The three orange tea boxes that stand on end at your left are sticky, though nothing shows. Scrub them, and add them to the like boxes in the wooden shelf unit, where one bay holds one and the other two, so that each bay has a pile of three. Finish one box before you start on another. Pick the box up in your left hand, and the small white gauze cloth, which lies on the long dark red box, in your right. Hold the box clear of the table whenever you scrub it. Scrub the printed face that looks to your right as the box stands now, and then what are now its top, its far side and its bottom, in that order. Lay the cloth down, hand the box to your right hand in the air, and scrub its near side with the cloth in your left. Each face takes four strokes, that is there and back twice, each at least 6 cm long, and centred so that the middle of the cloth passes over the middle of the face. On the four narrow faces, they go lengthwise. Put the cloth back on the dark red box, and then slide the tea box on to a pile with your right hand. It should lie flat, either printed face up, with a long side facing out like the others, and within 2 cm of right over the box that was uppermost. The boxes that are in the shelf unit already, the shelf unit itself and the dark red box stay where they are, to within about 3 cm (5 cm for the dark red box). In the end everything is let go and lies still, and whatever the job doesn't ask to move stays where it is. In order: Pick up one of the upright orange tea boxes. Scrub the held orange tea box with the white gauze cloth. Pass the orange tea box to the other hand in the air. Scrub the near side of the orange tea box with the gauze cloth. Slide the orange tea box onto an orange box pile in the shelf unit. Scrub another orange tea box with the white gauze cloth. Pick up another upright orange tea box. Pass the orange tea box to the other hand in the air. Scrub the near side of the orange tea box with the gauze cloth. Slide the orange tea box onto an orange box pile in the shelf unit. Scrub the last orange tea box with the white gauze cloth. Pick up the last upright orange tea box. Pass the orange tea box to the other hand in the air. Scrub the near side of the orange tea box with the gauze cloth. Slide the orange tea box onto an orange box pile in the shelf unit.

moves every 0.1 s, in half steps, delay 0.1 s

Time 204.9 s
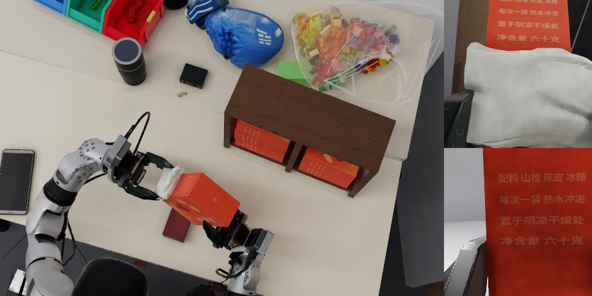C573 R493787306454417532542511590049e505831246 L476783317588476460456482412055e409809303

L473498518
R512502498502512489490 L467508521507494517490
R524502495502524479490 L467526517516488529490
R534506495502534471490 L476552511520486541490
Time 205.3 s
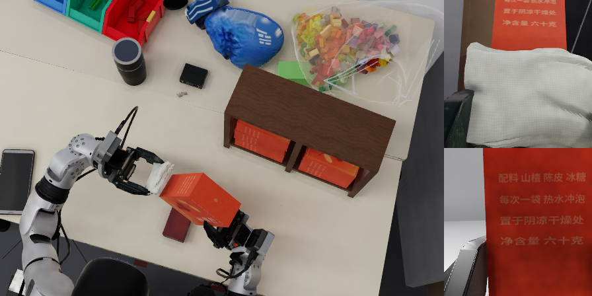C573 R495786305452419533547508588049e506830245 L471784320591484463460484410055e406807302

R538508497502536469490 L486566503521486543490
R541512500502536469490 L500582498519490545490
R545514501500536469490 L506592499519490545490
R545518503498536470490 L514598499519494545490
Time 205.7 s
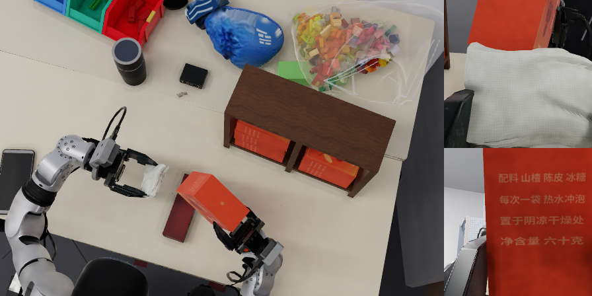C573 R501788305445427542564496577049e509829243 L470795320594510467469488406055e401805301

R544516504498534470490 L516600499519494543490
R535514503498526478490 L514578499515496534490
R535514503498524480490 L516574499514498532490
R538516505498526478490 L520578498515500534490
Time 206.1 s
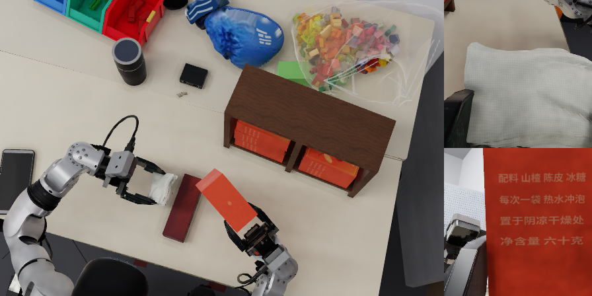C573 R506790306442435549573486567049e512827242 L472807319591530471472491404055e401805301

R535514503498524478490 L518574499514500530490
R535514503497526476490 L518578499514502532490
R540514504497528476490 L520584500517502533490
R537514503496524478490 L518574500514502532490
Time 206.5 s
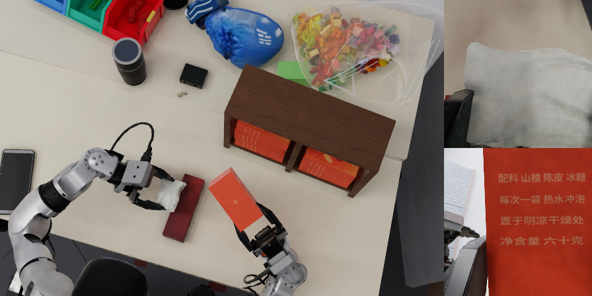C573 R511792307441444558579475556049e514826241 L477821318583549472471495404055e405805303

R540516504495526476490 L517578503515502534490
R542516504495528474490 L517582503517504535490
R535514503496524478490 L513568504514504528490
R539514503497526476490 L509558504507500517490
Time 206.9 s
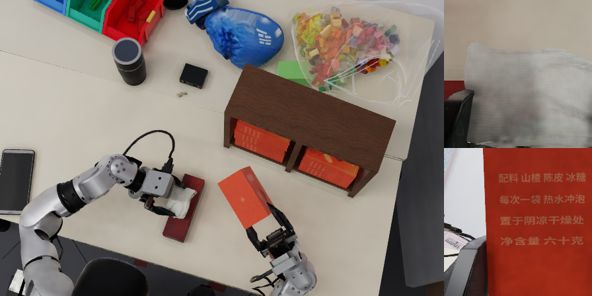C573 R516795308442453566581465547049e516824241 L481832317572565474467499406055e410806304

R545516503497530472490 L509550504503496507490
R552518506495534466490 L510540500
R552516506495534464490 L506532501
R552514504495534464490 L504520501502500502528
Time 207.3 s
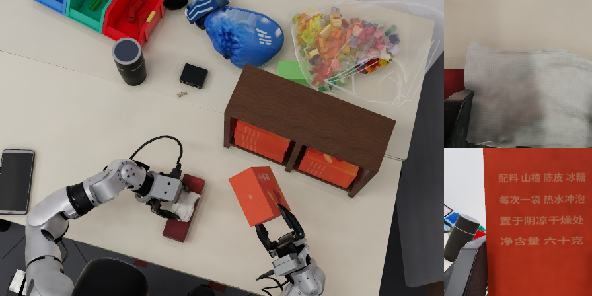C573 R523798309445465576580452535049e518823240 L482839318570567476469498405055e412808304

R549514503495534464490 L502514502502500502528
R549512503497532464490 L498508502502500502523
R547512503497532462490 L498506500500500502505
R547510501497532462490 L498506500
